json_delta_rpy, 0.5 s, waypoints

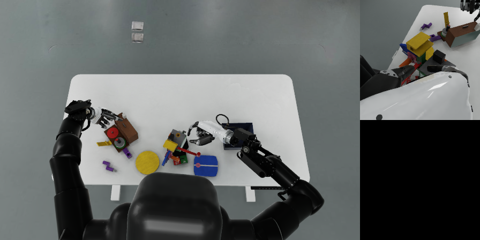R 375 -68 194, -22 85 -48, 97 24 -2, 20, tips -19 119 200, -20 165 220, -32 110 174, -53 115 167, -72 125 156. L 501 245 127, 4 -87 -50, 56 44 -71, 47, tips 30 108 190, 32 188 200, 39 126 149, 60 131 142, 82 135 135. Camera 15 -40 1221, 40 1 -92, -2 -100 -2

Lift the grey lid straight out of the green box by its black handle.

{"right": {"position": {"x": -29.5, "y": -43.6, "z": -10.2}, "rotation": {"roll": -0.1, "pitch": -0.2, "yaw": -0.7}, "grip": 0.34, "index": {"index_x": 0.1, "index_y": 1.1, "index_z": 0.0}, "middle": {"middle_x": 0.0, "middle_y": 0.0, "middle_z": -0.1}}, "left": {"position": {"x": -0.2, "y": 0.1, "z": -0.1}, "grip": 0.60}}
